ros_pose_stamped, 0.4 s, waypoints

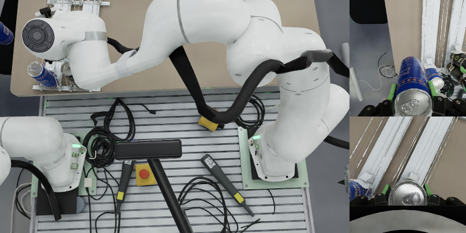R 292 291 136, 35 14 -93, 37 -93 0, 54. L 333 491 280, 0 -1 -100, -1 -100 1, 52. Camera -142 -24 992, 23 -2 -97, -5 -100 1
right_pose: {position: {x: 0.2917, y: 0.2911, z: 0.1356}, orientation: {x: -0.964, y: -0.184, z: -0.190, w: 0.037}}
right_gripper: {position: 0.0536}
left_pose: {position: {x: 0.3326, y: 0.4906, z: 0.2802}, orientation: {x: 1.000, y: -0.003, z: 0.002, w: 0.003}}
left_gripper: {position: 0.0519}

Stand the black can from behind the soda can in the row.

right_pose: {position: {x: 0.2936, y: 0.2900, z: 0.2011}, orientation: {x: -0.964, y: -0.185, z: -0.189, w: 0.036}}
right_gripper: {position: 0.0140}
left_pose: {position: {x: 0.3326, y: 0.4906, z: 0.2805}, orientation: {x: 1.000, y: -0.003, z: 0.001, w: 0.003}}
left_gripper: {position: 0.0125}
